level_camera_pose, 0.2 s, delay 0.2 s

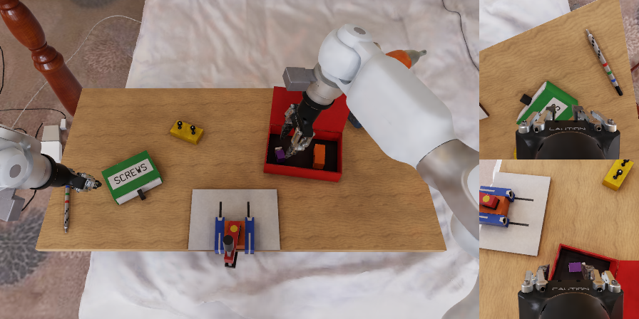R 108 749 469, -28 96 -8, -14 4 99, 56. L -351 757 374, 15 93 33, -94 3 35, 30. Camera 987, 0 87 50, 100 1 0
R527687367472596492486504599056 L412689344515593533406503535030

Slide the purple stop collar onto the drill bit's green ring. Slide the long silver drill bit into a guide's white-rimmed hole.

R530697375482598496481501598056 L405691346509594534402502522030
